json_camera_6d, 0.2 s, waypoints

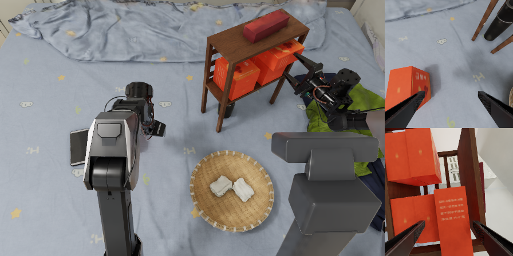R 325 -205 809, -53 -73 43, 14 -57 -81, 71. L -138 10 835, 8 21 97, 96 24 -13, 80. Camera 876, 2 -53 -85
{"right": {"position": [0.325, -0.205, 0.809], "rotation": [-0.835, 0.370, -0.407, 0.139, -0.574, -0.807], "gripper": 0.071}, "left": {"position": [-0.138, 0.010, 0.835], "rotation": [0.262, -0.947, 0.187, 0.962, 0.241, -0.128], "gripper": 0.080}}

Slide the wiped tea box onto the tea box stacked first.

{"right": {"position": [0.327, -0.205, 0.809], "rotation": [-0.681, 0.063, -0.730, 0.508, -0.677, -0.532], "gripper": 0.072}, "left": {"position": [-0.218, -0.005, 0.831], "rotation": [0.124, -0.986, 0.109, 0.992, 0.120, -0.046], "gripper": 0.081}}
